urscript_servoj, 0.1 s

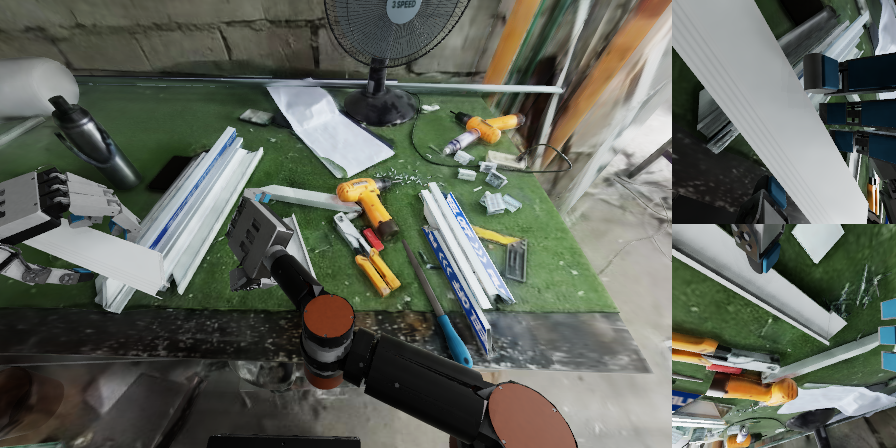R joints 165 -100 2 57 4 -28 -147, 587 -55 68, 33 -50 -80, -93 -30 -20, 137, tips -101 -36 149, -162 -197 129, -130 -213 129, -104 -234 125. L joints -125 -63 -86 93 -92 -56 -131, 523 259 169, 8 -7 -99, 92 -39 10, 37, tips -103 49 143, -111 133 142, -73 132 134, -27 109 93. Camera 290 -193 582, 59 3 -81, 2 -100 -2
servoj([2.8723, -1.7507, 0.0372, 0.9963, 0.0767, -0.4891, -2.5610]) # right
rq_move(10) # right
set_thumb([-0.101, -0.036, 0.149]) # right
set_index([-0.162, -0.197, 0.129]) # right
set_middle([-0.130, -0.213, 0.129]) # right
set_ring([-0.104, -0.234, 0.125]) # right
servoj([-2.1827, -1.1057, -1.4972, 1.6157, -1.6117, -0.9851, -2.2824]) # left
rq_move(191) # left
set_thumb([-0.103, 0.049, 0.143]) # left
set_index([-0.111, 0.133, 0.142]) # left
set_middle([-0.073, 0.132, 0.134]) # left
set_ring([-0.027, 0.109, 0.093]) # left

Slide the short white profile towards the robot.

servoj([2.8485, -1.7092, 0.0819, 0.9785, 0.0283, -0.5035, -2.5279]) # right
rq_move(3) # right
set_thumb([-0.101, -0.037, 0.149]) # right
set_index([-0.161, -0.197, 0.129]) # right
set_ring([-0.103, -0.234, 0.125]) # right
rq_move(202) # left
set_thumb([-0.104, 0.050, 0.143]) # left
set_index([-0.111, 0.134, 0.142]) # left
